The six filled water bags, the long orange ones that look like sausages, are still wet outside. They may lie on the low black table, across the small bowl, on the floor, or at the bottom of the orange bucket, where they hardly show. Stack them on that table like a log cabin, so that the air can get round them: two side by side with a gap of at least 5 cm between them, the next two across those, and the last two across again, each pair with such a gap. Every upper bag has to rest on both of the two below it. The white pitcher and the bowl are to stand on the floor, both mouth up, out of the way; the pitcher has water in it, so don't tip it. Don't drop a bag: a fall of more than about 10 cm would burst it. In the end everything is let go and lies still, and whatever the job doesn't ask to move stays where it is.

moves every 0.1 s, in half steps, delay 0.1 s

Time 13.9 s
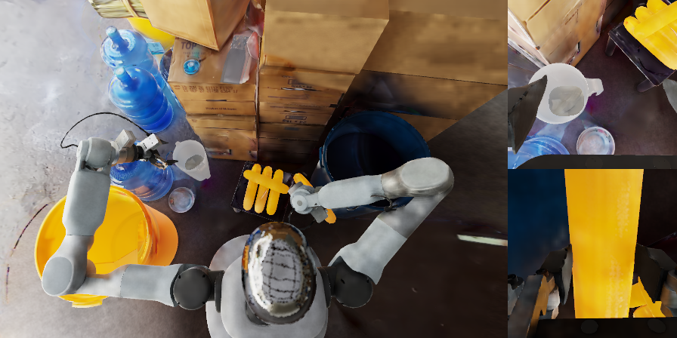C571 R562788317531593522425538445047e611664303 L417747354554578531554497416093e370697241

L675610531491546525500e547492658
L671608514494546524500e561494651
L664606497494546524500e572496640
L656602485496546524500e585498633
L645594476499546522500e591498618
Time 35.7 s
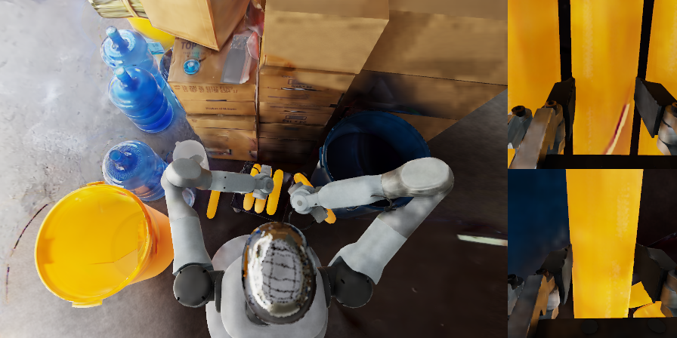C571 R562788317531593522425538445047e611664303 L508839339505598518597499478043e432711317

L500466500500500500460
L503450503
L508424510502508496490
L510406511502516496490
L511424518502526495490
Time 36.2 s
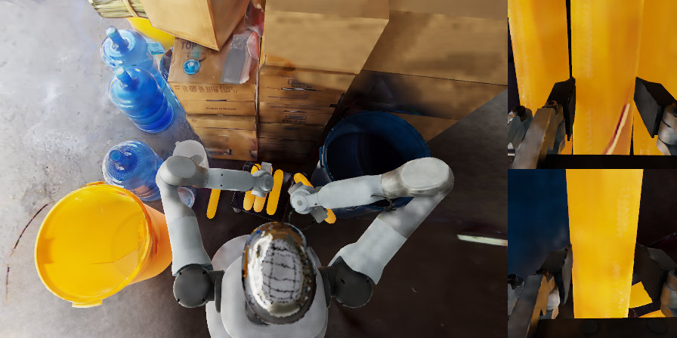C571 R562788317531593522425538445047e611664303 L508828339506598517597499474043e429705317

L516452523505536494490e475474491
L510474522504538495490e479484493
L511478520504536495490
L510480522506536496490
L504484524505536498490
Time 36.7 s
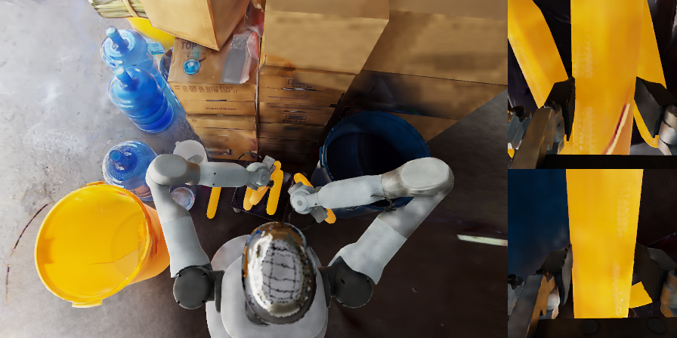C571 R562788317531593522425538445047e611664303 L511819343515598516583496444044e425697316

L504486520504536500490e516450503
L503486521504534500490e526440505
L503484521504538500490
L503488519504538500490
L503490517504536500490e533450504
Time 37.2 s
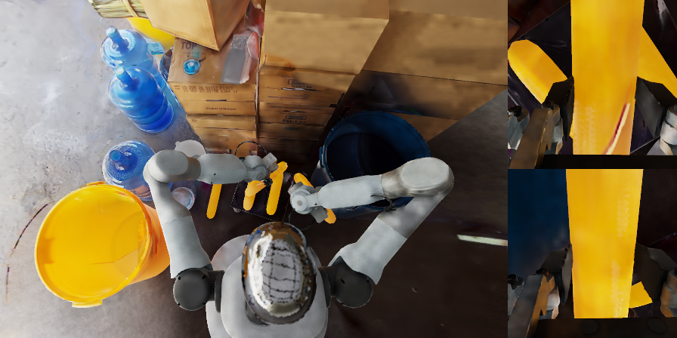C571 R562788317531593522425538445047e611664303 L512816346520597512562497422045e427688316

L504490515504536502490e546440505
L502486521504538502490
L500488520504536502490
L503490519504536502490e537468501
L506490516504538502490e543468502
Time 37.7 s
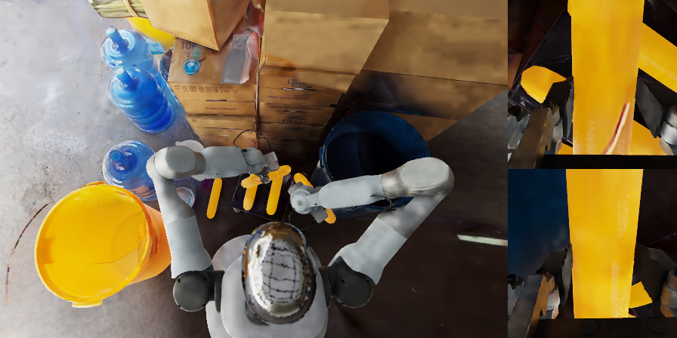C571 R562788317531593522425538445047e611664303 L513814348523597506529499404045e435678317

L502490516503534503490
L500492515501528503490
L504494511502516501490
L504496511
L504496506
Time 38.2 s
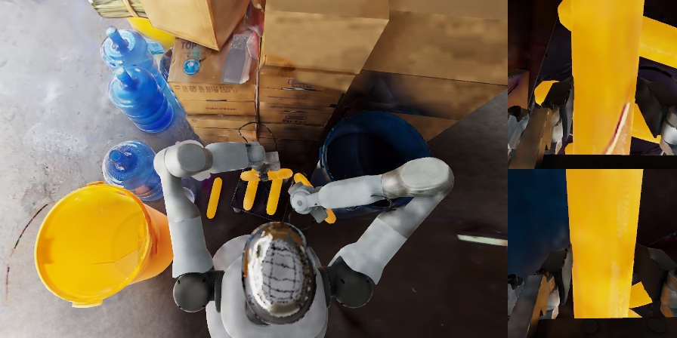C571 R562788317531593522425538445047e611664303 L513813349521598501507499400045e442674317

L505496504
L505496504
L505496504
L504498502
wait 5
L501502503499508502490
L502502505499516502490
L499506513501524503490
L493508515500526504490e502518505
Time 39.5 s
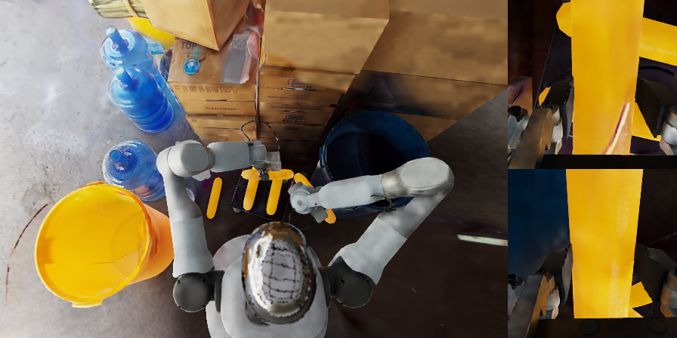C571 R562788317531593522425538445047e611664303 L514813350521598500500500400045e444674318

L493522515500528504490e500536509
L498538514498526504490
L496542509498514504490
L498536505e486548507
L495532502e470550504
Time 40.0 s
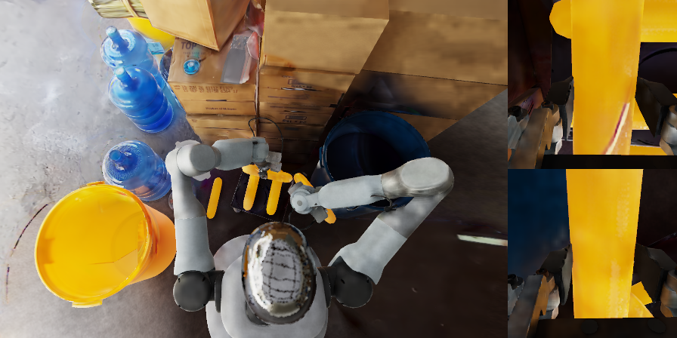C571 R562788317531593522425538445047e611664303 L513820353517598496477500403045e447681320

L499526497
L501520498
L497516501
L498514499e482528501
L496514498e478532499
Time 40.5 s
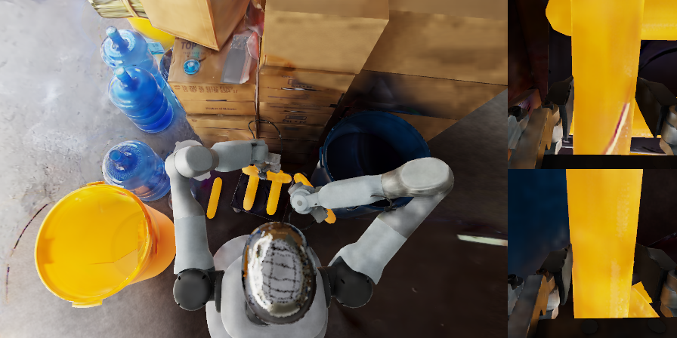C571 R562788317531593522425538445047e611664303 L513825353517598496477500403045e444688320

L497514497
L498514499
L498510499
L498506499
L498504499e492512499
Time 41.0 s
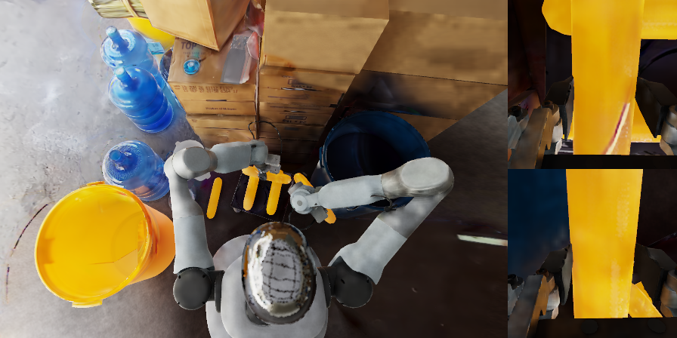C571 R562788317531593522425538445047e611664303 L513827353517598495478499403045e442692320

L498504499e492512499
L497502497
L497502497
L497502497
hold
L498496499500500500531
